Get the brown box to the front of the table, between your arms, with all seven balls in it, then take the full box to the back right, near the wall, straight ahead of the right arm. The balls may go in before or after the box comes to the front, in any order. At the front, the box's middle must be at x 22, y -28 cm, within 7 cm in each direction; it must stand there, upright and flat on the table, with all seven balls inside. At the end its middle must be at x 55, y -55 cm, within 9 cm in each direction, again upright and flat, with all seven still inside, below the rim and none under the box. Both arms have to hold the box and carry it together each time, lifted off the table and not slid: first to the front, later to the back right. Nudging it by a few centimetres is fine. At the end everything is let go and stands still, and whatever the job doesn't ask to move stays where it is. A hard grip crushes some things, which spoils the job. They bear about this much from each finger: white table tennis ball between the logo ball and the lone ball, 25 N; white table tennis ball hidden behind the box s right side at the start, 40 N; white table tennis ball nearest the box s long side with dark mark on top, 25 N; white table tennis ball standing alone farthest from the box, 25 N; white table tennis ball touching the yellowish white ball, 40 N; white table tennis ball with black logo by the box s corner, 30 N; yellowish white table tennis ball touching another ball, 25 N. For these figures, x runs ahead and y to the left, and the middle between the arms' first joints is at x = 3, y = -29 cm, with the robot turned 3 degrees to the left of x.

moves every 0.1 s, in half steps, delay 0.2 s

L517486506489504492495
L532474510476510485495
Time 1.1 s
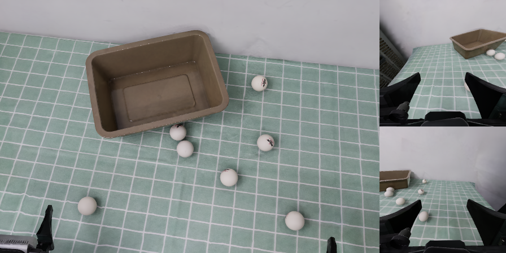C568 R575647258515527595599492486101 L422653277500538592598517493101

L550464523467512481492
L562466535462514477492
L567480547461510479492
L572490552463506481493
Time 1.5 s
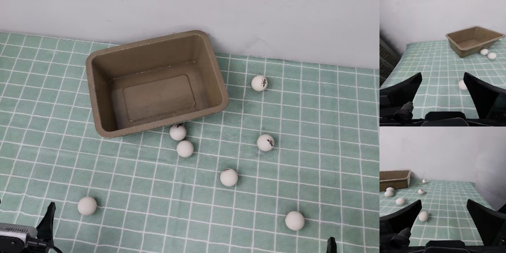C568 R575647258515527595599492486101 L427650279507550586598510486092

L573496556468502487492
L571496560473500492493
L571498560477500493492
L575502558479502495493
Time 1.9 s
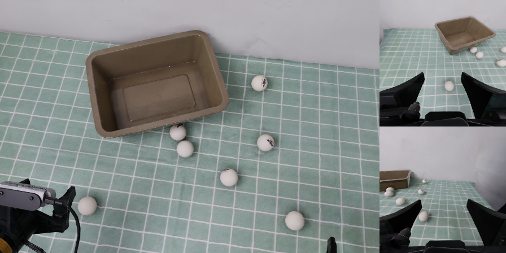C568 R575647258515527595599492486101 L437650287516568571598497481081

L577504556479502497492
L578504553481502497494
L580508549482500499493
L577514543480498501495
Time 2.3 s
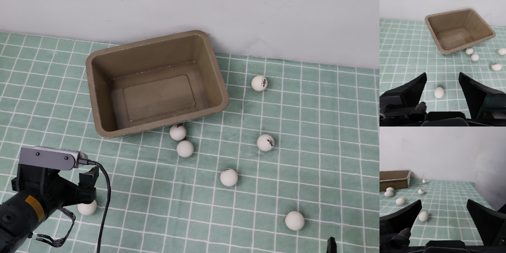C568 R575647258515527595599492486101 L449652296517577561598493481071

L578514539480498503500
L578516537480498505500
L577520531481498507500
L579522529483498507500
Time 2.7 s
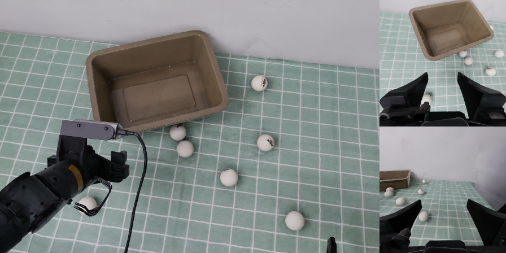C568 R575647258515527595599492486101 L462654303517584552598491482066

L578526523483498509500
L578530521485498508500
L577536517485496508500
L575538515487496508500
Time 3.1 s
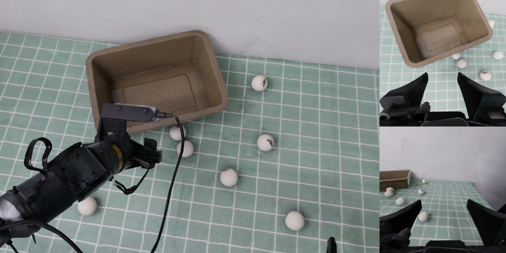C568 R575647258515527595599492486101 L475658308514589544598493483066

L550528509491498507500
L541528504493498507500
L537528503493498507500
L539530504495498507500
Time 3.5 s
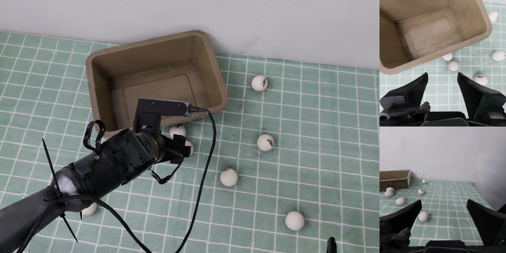C568 R575647258515527595599492486101 L486664311510592538599495484066

L529522502497498507500
L522520501
L518518501497498505500
L518518501
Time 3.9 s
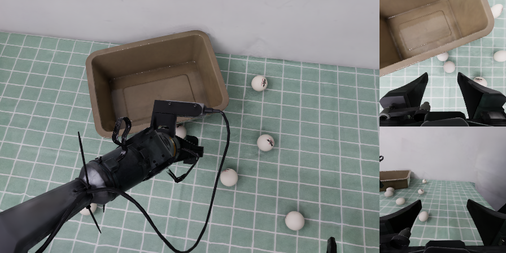C568 R575647258515527595599492486101 L492668311508593536599497485066

L516516502
L514516500496500503500
L514516500
L514516498499500504500
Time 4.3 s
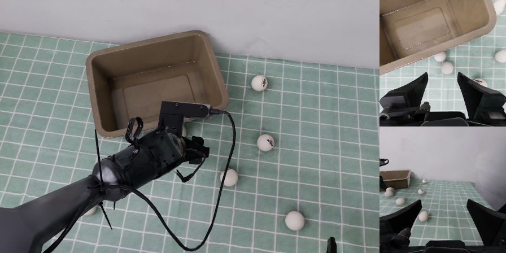C568 R575647258515527595599492486101 L494671311507594535599498486066

L514514496
L510508497
L504504499
hold
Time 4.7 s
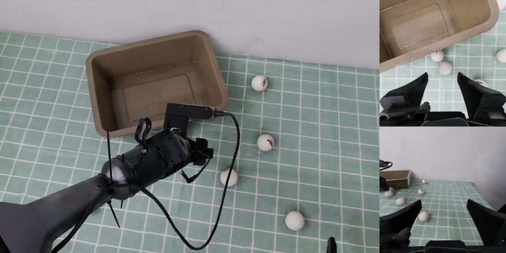C568 R575647258515527595599492486101 L496673311506594534599499485066

hold
R487494506488492504495 L507520505
R474488514477484507495 L513540508498498502500
R461484524467478511492 L514556514498498502495
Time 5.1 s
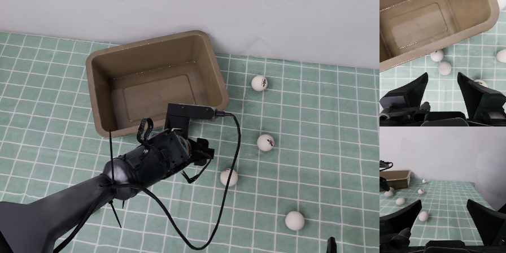C568 R575647258515527595599492486101 L496674311506594534599499486066

R456484533463476511493 L517560520500500500495
R453492539461476508492 L517548520502502498492
R450498546458476506493 L515538520503502495492
R450504548460478506492 L512520514503500495492
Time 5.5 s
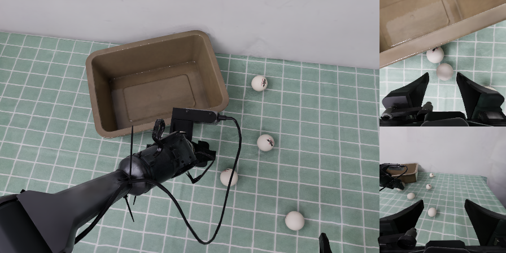C568 R569646262502545589600497499090 L497683312502595532599503487060

R450506548464482503492 L510508513503500495492
R452508547468484501492 L507500509501500496492
R452508547470486500493 L507496507501500496492
R454510547471486496492 L507494505501500496492
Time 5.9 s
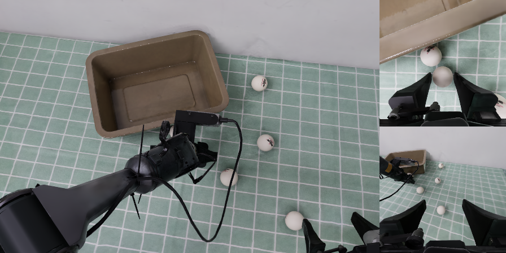C568 R561647269491562578599501511080 L498687313502595532599502486050

R452510545471486496493 L505494505502500498492
R450512546473486496493 L502482500502500498492
R450512544473486496495 L501470494502500498493
R451516539475486494500 L496444488502500498495
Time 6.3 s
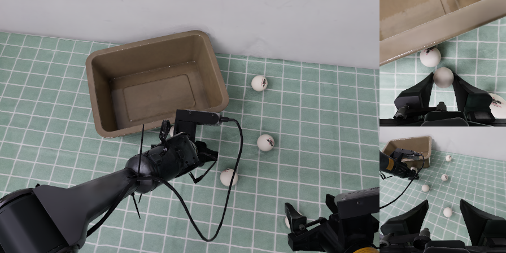C568 R552649277485576563598504519068 L499687314503595532599502486039

R451522537475488494500 L493420483500500498495
R465514525483492494500 L491434483500500500506
R471516520487494496500 L491430491499496494500
R472518518487494494500 L490424501499490490500
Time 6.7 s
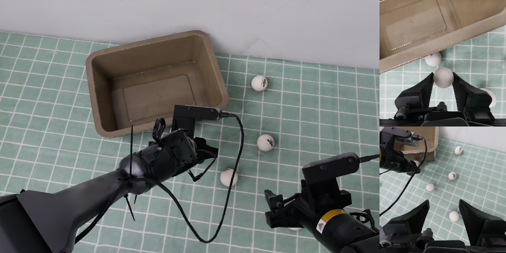C568 R544653284483585550596504526065 L498679314504594534599501486039

R470522518487494494500 L491412507500488486500
R467528521485492492500 L488414528501484482500
R463534524485492492500 L482424545501480480500
R470526518489494494500 L486448540500484484500
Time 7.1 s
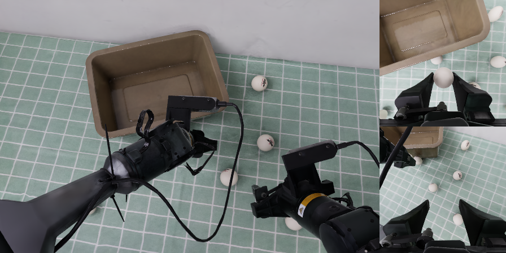C568 R539656286483589543596504528065 L497668314506594534600497491039

R470530516489494494500 L487462546500484484500
R466534517487492494500 L490468554500484484500
R474526514489494494500 L494478541500488488500
R477528511491494493500 L492490544500488488500
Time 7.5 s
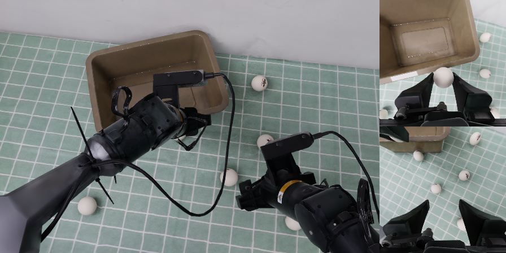C568 R533662289485592536595504531065 L495660323511592537599487501039

R477526509491496495500 L494500541498488488500
R477528509491496495500 L496500543498488488500
R483520509493496495500 L499496536501492490500
R487518506495496497500 L502496530501494490500
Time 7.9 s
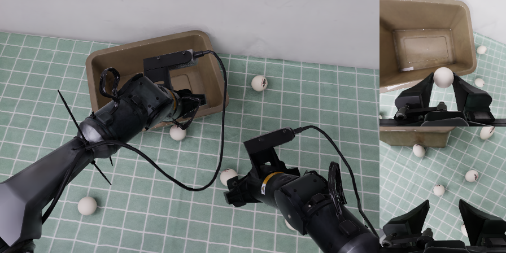C568 R529667291486594530594503534065 L493658330514591538598482508039

R489516506497496496500 L504496528501496490500
R491514505497496496500 L504498526501496490500
R489512506 L503498524503496492500
R491510507497498496500 L503496522503496492500
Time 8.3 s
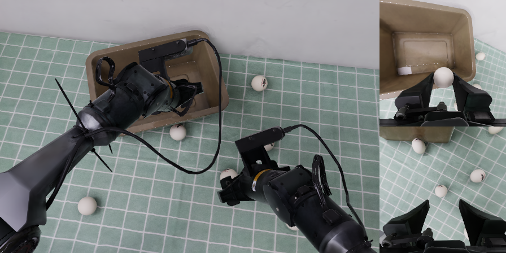C568 R527670291487596526594503535065 L492658335516591538597478513039

R491510507 L503496522503496492500
R491510507 L503496524503496492500
R493508505498496498500 L505496520501496494500
R495504505 L506496513501498494500
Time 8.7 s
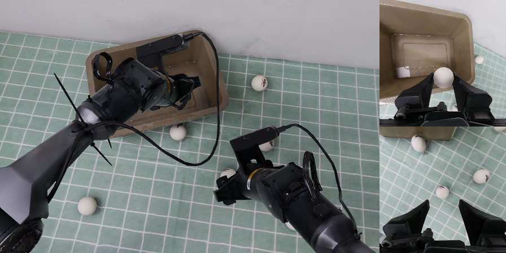C568 R525672292488596525593503535065 L492658338517590539596476515039

R497500507 L505496505
L505498503
L505498503
L503496504
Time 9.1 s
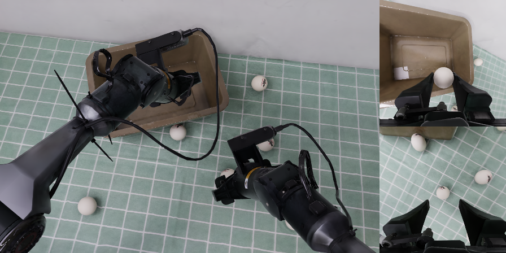C568 R525673292488596524593502536065 L492658339518590540595474516039

L502498502
hold
hold
hold
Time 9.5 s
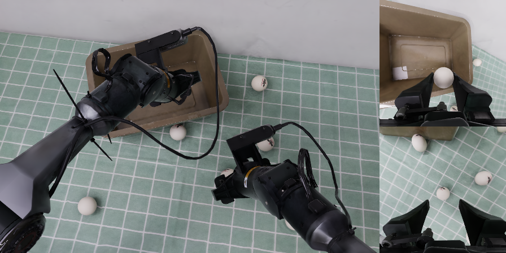C568 R525673293488596524593502537065 L493658340519590540595473516039

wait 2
R496524501500502498500 L484510518
R494546503 L469520539
R491562509500502498495 L459530554
R492568511502500498495 L456536561
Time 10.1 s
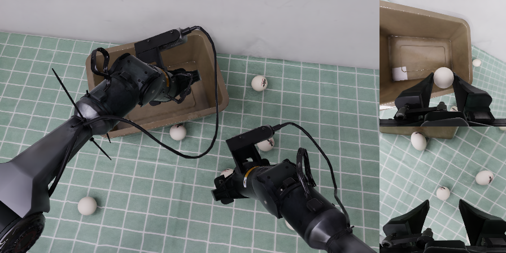C568 R524675292489597523593502537065 L492658341519590540595473516039

R492558513502500500492 L460540560
R494548513502500500493 L462542560
R495530509504500499492 L466546558
R499516506504500499492 L468550555
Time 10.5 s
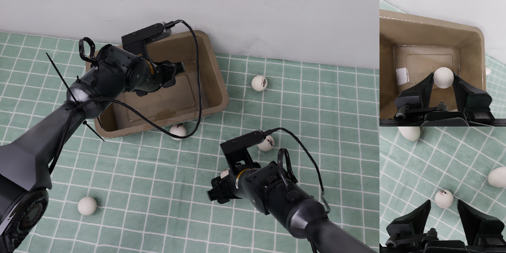C568 R523685294490597522593502536057 L484665350519590539595473516039

R501504504504500501492 L471556551
R500500500502500500492 L474560546
R502500500502500500492 L479554539
R502498500502500500492 L485548533
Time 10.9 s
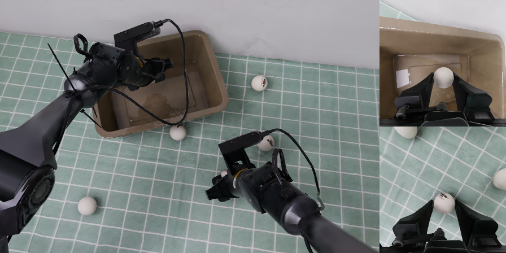C568 R523688295490597522593502536045 L477675358519590539595473516039

R502484498502498500492 L495528521504500499514
R502470498502500500493 L502512514504500499508
R500452500502500500495 L505498507504500499508
R497440507502500502495 L505494505
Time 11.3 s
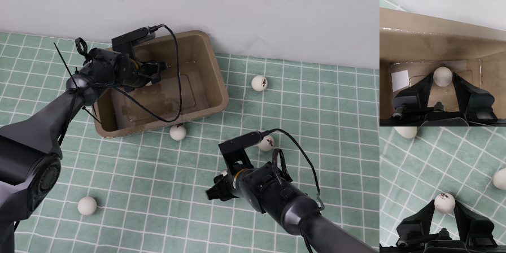C568 R523687294490597522593502536039 L474683362519590539595473516046

R492434511504500501506 L501476496
R490434514 L496458488
R486438516505500503500 L490438473
R483440521507500503500 L484424460
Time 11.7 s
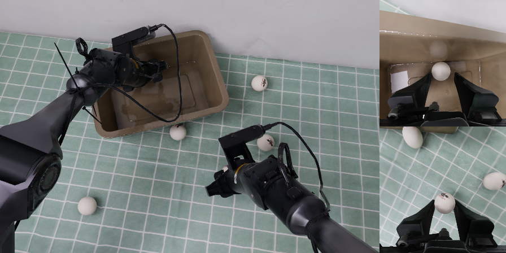C568 R522680296490597522593501536039 L474682362519590540595472516051

R483448521507498503500 L481428456
R481450523509498505500 L476436447
R479450525509498507500 L473442437
R483458521509500505500 L476456445
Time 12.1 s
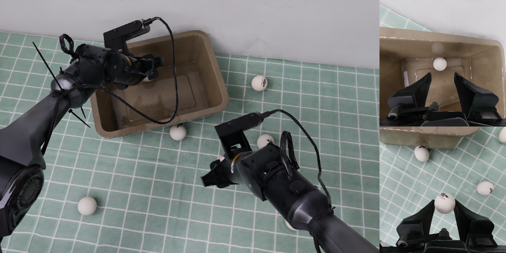C568 R520672299489596524593501536039 L473671358520589541595471515051

R479462523511498506500 L475462441496504503500
R476464528511498506500 L474466433495506505500
R473466534513500508500 L471470423493510507500
R471468537513498508500 L470472419491512509500
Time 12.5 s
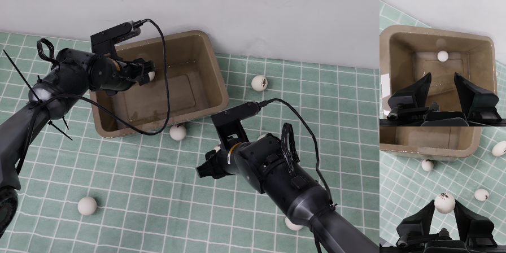C568 R517666303486595528593502537039 L469664349520589541595472515051

R471476537513498508500 L470476417489514510506
R469478539513498508500 L469482416489514510506
R468480541515498508500 L469488414489514510506
R466480543515498508500 L469490414490514512500
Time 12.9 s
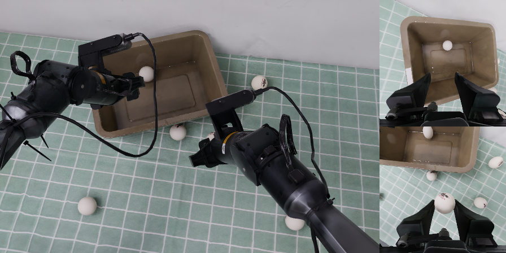C568 R513662309483593534592503538039 L464659337519591537597476509055

R466482543515498508500 L469494414490514512500
R466480543516500510500 L469496412490516512500
R468482545516500510500 L467500412490516512505
R468482545516500510500 L467504412490516512505
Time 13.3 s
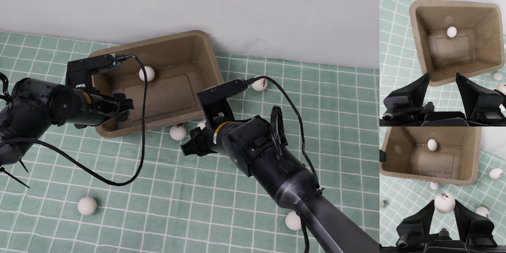C568 R508660314480590538592504539039 L460657326517593532598480504059

R466484545516498510500 L467506414490516512500
R466484545516498510500 L467506414490516512500
R464484546516498510500 L467508414490516514500
R464484544516498510500 L467510412490516514500
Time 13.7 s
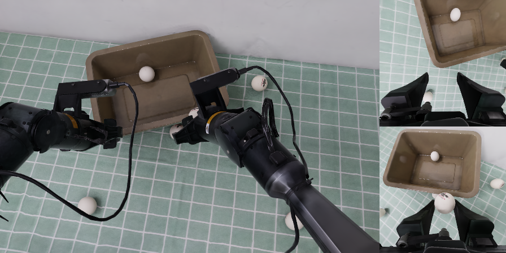C568 R503659321476587544592505540039 L455657311515595526599485496063

R464484544516498510500 L465514414490516514500
R464486544516498510500 L465518414490516514500
R466486545516498510500 L467522414490518514500
R466486543518498510500 L470526417490518514500
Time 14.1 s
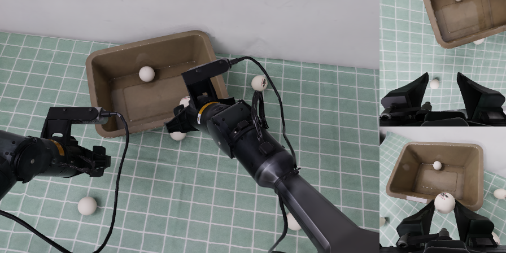C568 R499658327473583548591506541039 L451658299513597522599489491063

R474486532513498506500 L477520443492514511500
R478486527513498506500 L481524452493512509500
R479486525511500506500 L481528456493510509500
R479486525511500506500 L482530458493510509500
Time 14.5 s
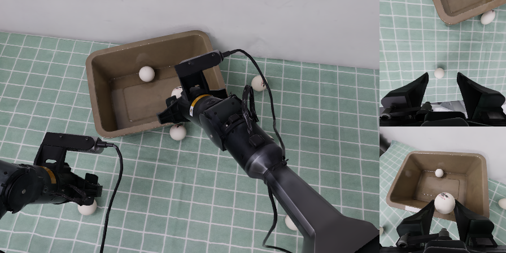C568 R494658334469579553591507542039 L447662287509598517598494483063

R483486521509500507500 L488522471497508508500
R484486518509500505500 L494520485501508506500
R484486518509500505500 L495520493501506504500
R486486516509500505500 L495520495501506504500
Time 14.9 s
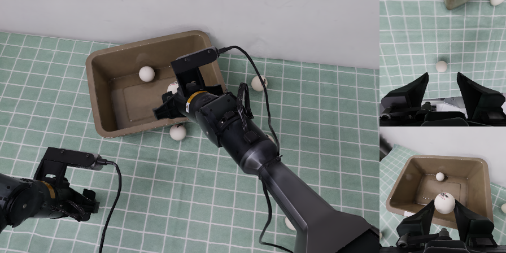C568 R492658336468577555590508542039 L444667281506599513598497479063

R488486516509500505500 L495518495
R488486516509500505500 L497520494
R488486516509500505500 L497522494499504504500
R488486516509500505500 L497524494497504505500
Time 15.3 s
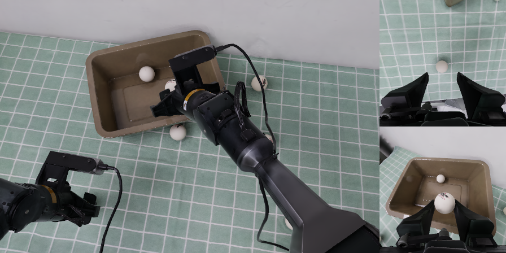C568 R491658338467576556590508542039 L444669280506599514597497478063

R490486512509498505500 L495520495497504505500
R491486509507498503500 L495512495497504505500
R493486507507500503500 L497508494
R495486507507500503500 L497506496
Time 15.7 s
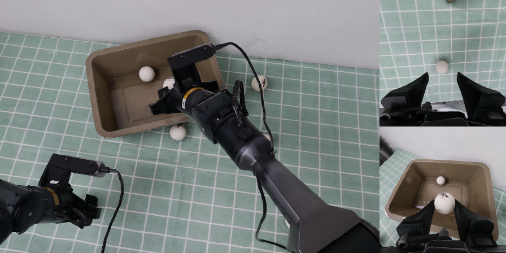C568 R490658339466575557590508543039 L444672280506599514597497477063

R495488505 L497506496
R495488505 L497506496
R496490503 L497504496
R498492502 L498504498
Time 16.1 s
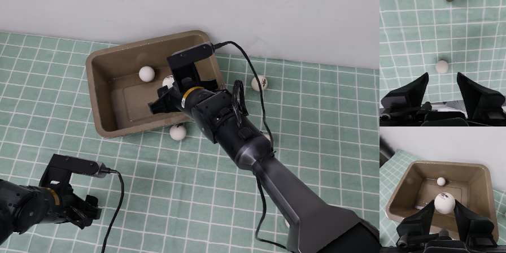C568 R490658340466574558590508543039 L444672280506599513597498476063

R500496500
hold
hold
hold
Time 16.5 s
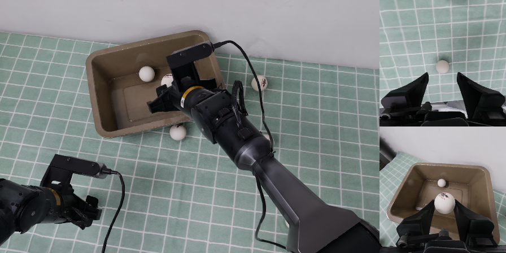C568 R489657340465573559590508543039 L444673280505599513597499475063

R502496500
R500496500
R500494500
R500496500
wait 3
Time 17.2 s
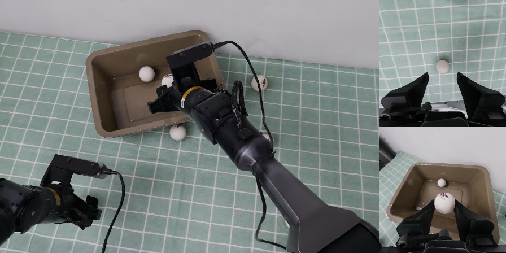C568 R489657340465573559590508543039 L444673279505599513597499475063

hold
R491514522 L500522502
R482528543 L501544504502500498500
R478548558 L503560510
R478570558493498497500 L506564515
R481584553492498497500 L511552517504498497495
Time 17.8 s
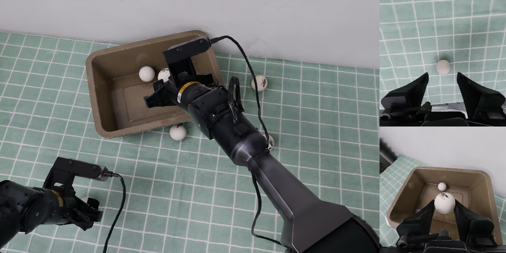C568 R487656343464571561590508543039 L443676279504599511597499475063

R485586551492500497500 L510542515503496495495
R489588546494500499500 L508524511503496495492
R490590542494500499500 L507512507503496495492
R493584535 L505502505504498497492
